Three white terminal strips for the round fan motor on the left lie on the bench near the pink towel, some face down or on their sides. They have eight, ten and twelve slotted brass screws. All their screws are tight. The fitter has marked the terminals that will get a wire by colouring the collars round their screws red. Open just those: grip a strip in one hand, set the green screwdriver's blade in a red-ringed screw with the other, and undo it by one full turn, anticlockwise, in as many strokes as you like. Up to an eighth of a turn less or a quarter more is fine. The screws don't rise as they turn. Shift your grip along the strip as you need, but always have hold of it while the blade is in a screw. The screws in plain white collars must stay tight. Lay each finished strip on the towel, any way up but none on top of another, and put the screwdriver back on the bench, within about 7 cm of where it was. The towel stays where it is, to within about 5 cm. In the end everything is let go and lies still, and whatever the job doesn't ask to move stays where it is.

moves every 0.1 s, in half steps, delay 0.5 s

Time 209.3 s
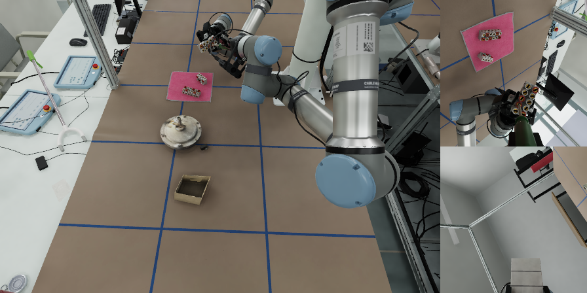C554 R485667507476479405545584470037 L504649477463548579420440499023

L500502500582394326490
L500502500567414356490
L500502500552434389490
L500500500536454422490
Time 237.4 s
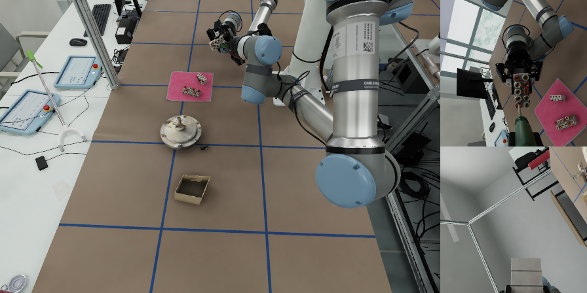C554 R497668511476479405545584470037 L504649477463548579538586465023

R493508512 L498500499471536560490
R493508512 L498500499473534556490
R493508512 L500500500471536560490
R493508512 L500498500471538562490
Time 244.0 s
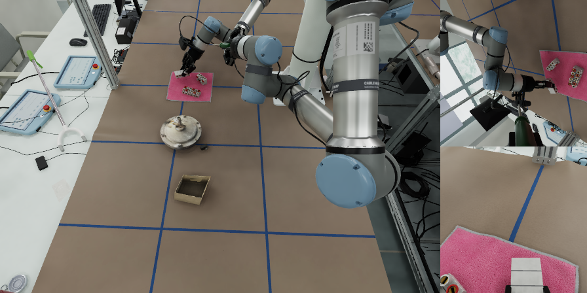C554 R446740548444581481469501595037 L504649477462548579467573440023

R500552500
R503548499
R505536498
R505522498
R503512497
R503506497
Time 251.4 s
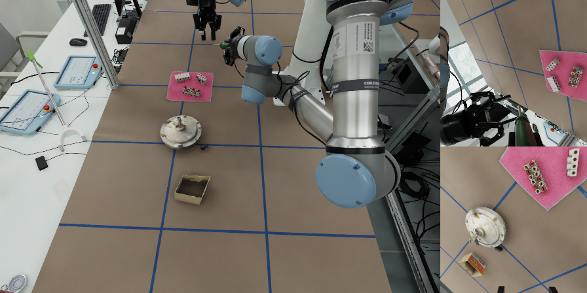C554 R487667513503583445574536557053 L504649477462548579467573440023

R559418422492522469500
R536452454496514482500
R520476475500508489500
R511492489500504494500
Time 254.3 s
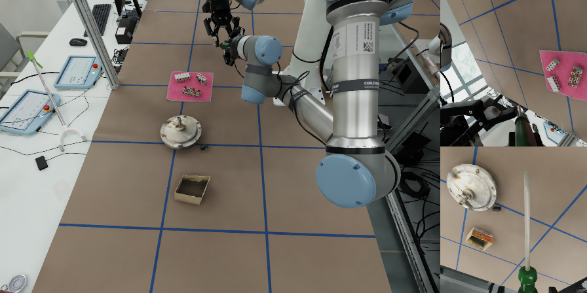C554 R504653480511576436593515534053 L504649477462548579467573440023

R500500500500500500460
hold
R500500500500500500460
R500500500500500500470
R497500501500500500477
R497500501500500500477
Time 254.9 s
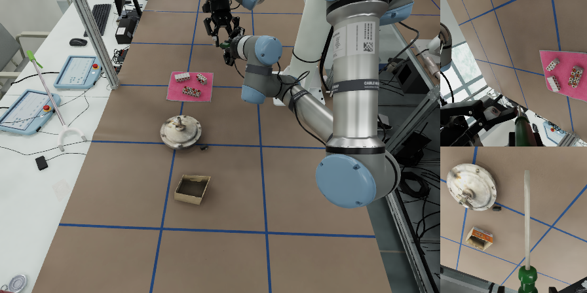C554 R504653480511576436593515534048 L504649477462548579467573440023

R497500501500500500477 L503500499500502500527
R497500501 L503500499500502500527
R497500501 L503500499500500500527
L500502500500500500527
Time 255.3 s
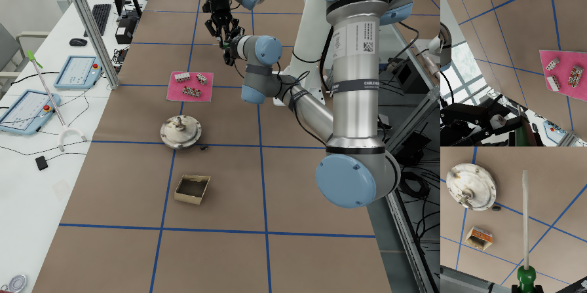C554 R504653480512576436593515534023 L504649477462548579467573440023

L498502499500500500519
hold
hold
hold
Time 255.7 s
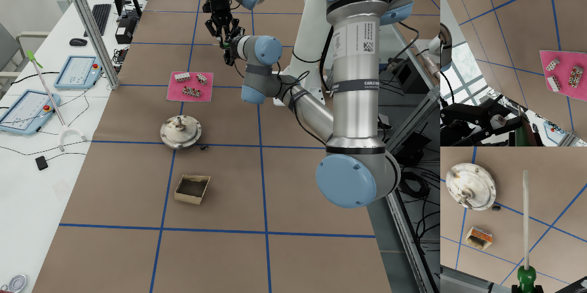C554 R504653480512576436593515534023 L504649477463548579466573440027

hold
hold
hold
L508486478
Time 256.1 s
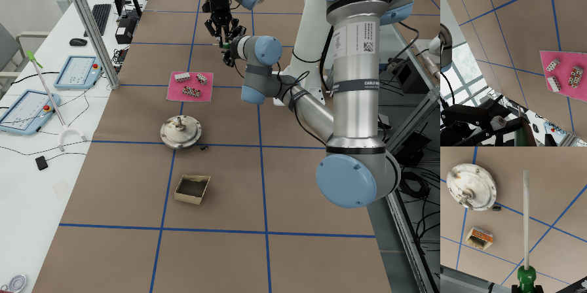C554 R504653480512576436593515534023 L504649477463548579466573440050

L527464440501498498500
L538452422
L534456432
L526468452
L516480474
L509490486
L505494493
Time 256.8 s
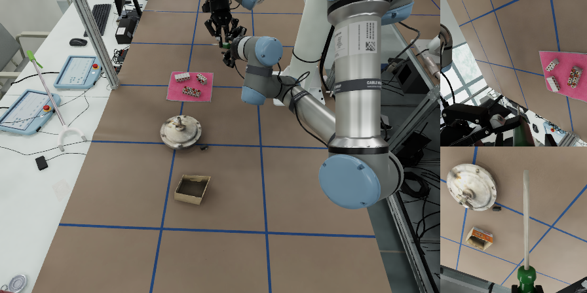C554 R503653480512576436593515534023 L505648474463548579466573440050

L503496497
hold
hold
hold
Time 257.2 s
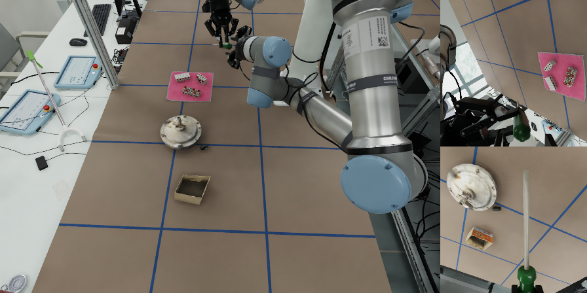C554 R503653480512576436593515534023 L508644468463548579467573440050

hold
hold
hold
R502502501499498502490
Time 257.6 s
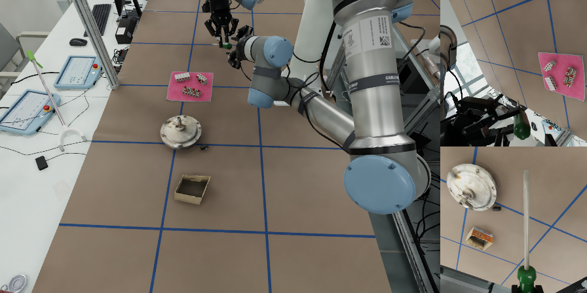C554 R503653480512576436593515534023 L509643467463548579467573440050

R502508501501496503490
R503516503502494507490
R505530508505490510490
R506544513506484513490
R508556518508478518490
R511568521509474521490
R514580526512468526490
R518590532513464528490
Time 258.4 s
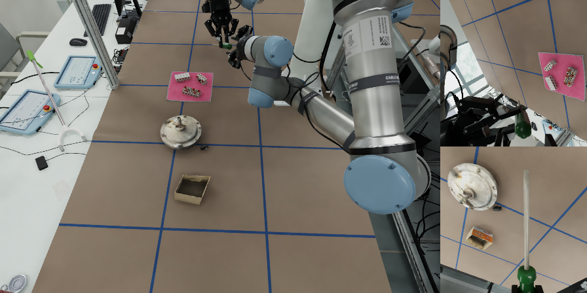C554 R504653480511576436592516535023 L509643467463548579467573440050

R520600537515458529490
R523610543516452532490
R527616548518448532490
R529622554520442533490
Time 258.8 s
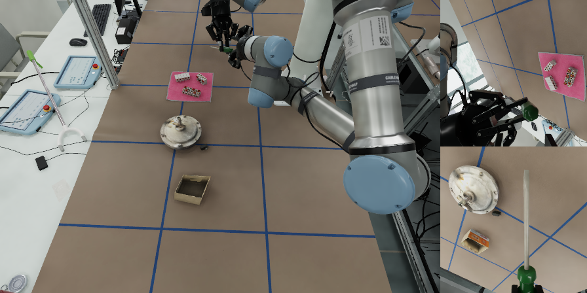C554 R504659482511579439588521543023 L509643467463548579467573440050

R533626559522438534490
R537630567522434534490
R541632573522430532490
R543634578525426531490
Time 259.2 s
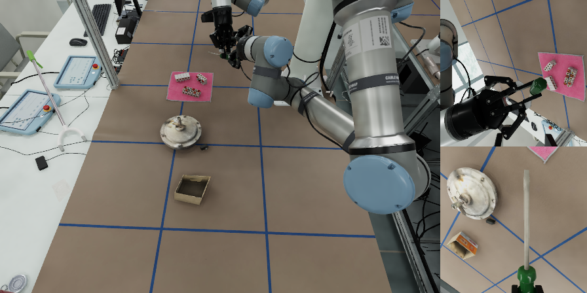C554 R506671486511583446576528558023 L509643467463548579467573440050

R548632584526422529490
R551632587526420527490
R551628592525418524490
R554624595526416522490
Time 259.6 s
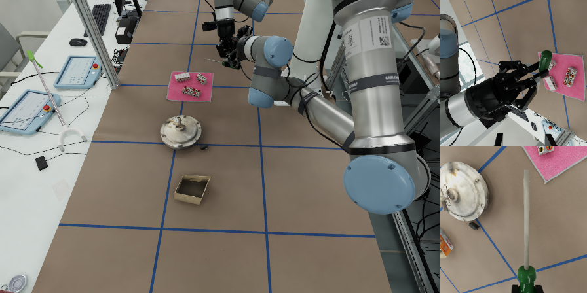C554 R510686493511589456554532578023 L509643467463548579467573440050

R555620599525414518490
R555614599524414515490
R554608601526414512490
R554602601524414509490
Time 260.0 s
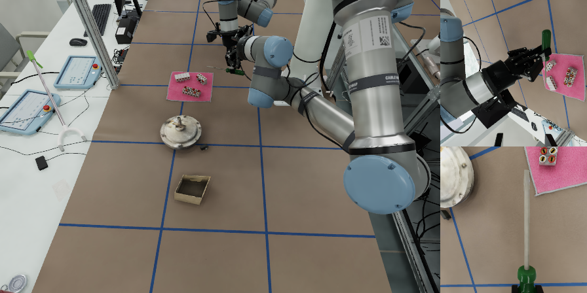C554 R515702502511594469523528593023 L509643467463548579467573440050

R554594601523416507490
R553588599523420502490
R550580595521422501490
R547572590522428500490
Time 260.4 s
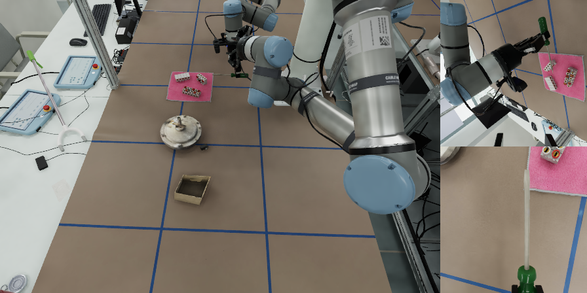C554 R521716514511598483487518597023 L509643467463548579467573440050

R543564584520432497490
R539556579518438496490
R535548571517444496490
R530540562515452495490
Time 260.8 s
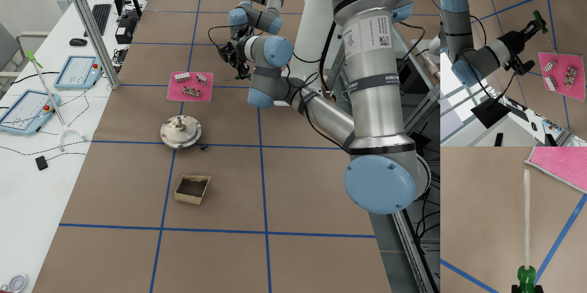C554 R528728526512599497453508588023 L509643467463548579467573440050

R527532553512460496490
R521524542508468495490
R517518530506476496490
R510510519503486497490
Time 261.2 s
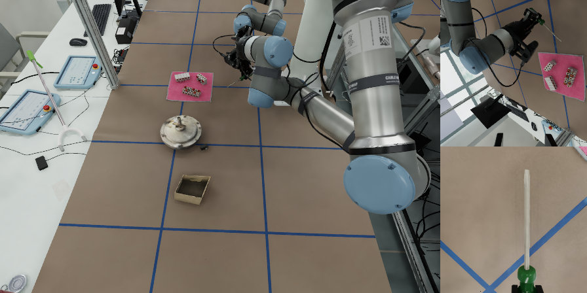C554 R533736536512599509430502571023 L509643467463548579467573440050

R507506511503492499490
R504504506
R503502503
hold
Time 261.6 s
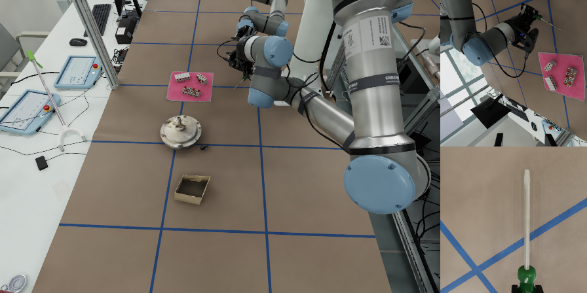C554 R536740543511598516418500558023 L509643467463548579467573440050

hold
hold
hold
R500512500
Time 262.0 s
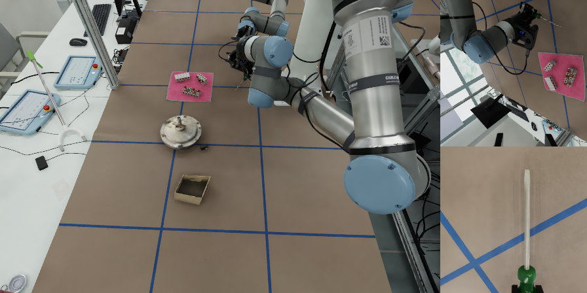C554 R537741544511598517416500554023 L509643467463548579467573440050

R500538500
R500550500
R500548500
R500534500
R498520499
R497512501
R497506501
R498504499
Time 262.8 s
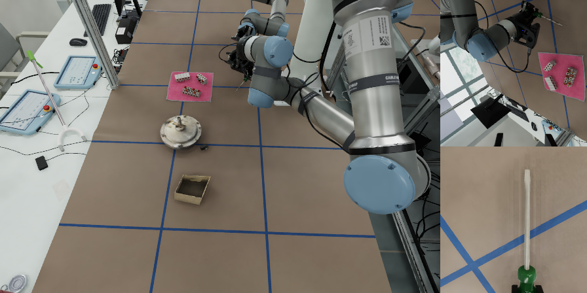C554 R537744544511598518416500554023 L509643467463548579467573440050

hold
hold
hold
hold
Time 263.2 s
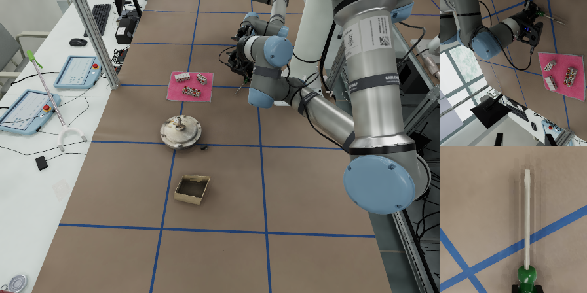C554 R537747544511598518416500554023 L509643467463548579467573440050

R500498500500500500527
R500496500500500500527
R500498500500500500527
R500498500500500500527
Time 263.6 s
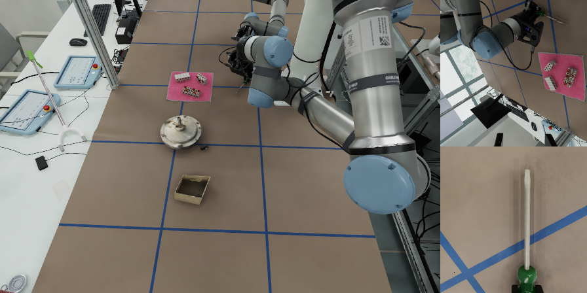C554 R537748545511598518416500554023 L509643467463548579467573440050

R500488500500500500526
R500478500500500500511
R500470500
R500464500
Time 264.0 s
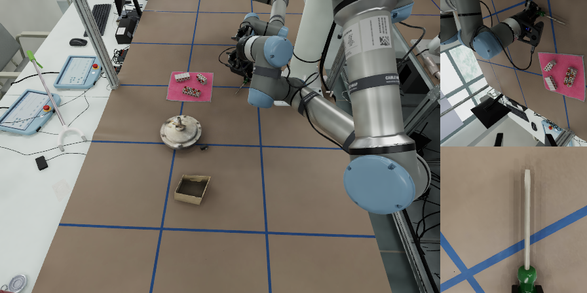C554 R537748545511598518416500554023 L509643467463548579467573440050

R500460500
R500460500
R500458500
R500458500
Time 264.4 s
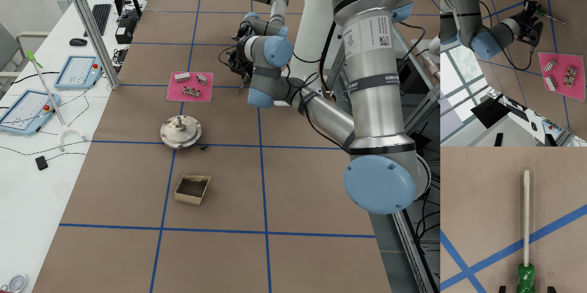C554 R537747545511598518416500554050 L509643467463548579467573440050

R500458500
R500458500
R498468499
R498480499
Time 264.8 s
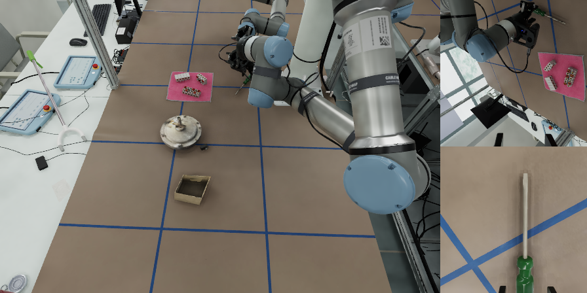C554 R537742545511598518416500554050 L509643467463548579467573440050

R500488500
R500494500
hold
hold
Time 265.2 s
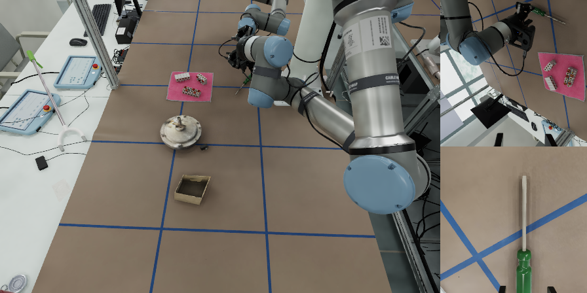C554 R537737545511598518416500554050 L509643467463548579467573440050

hold
hold
hold
hold
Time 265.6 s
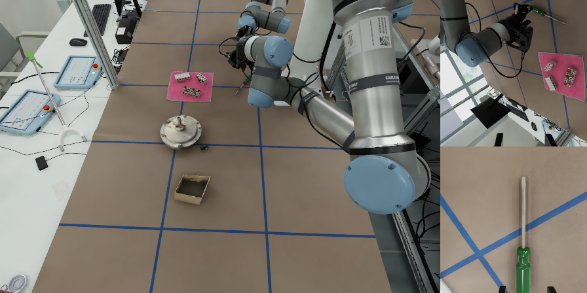C554 R537735545511598518416500554050 L509643467463548579467573440050

hold
hold
hold
hold
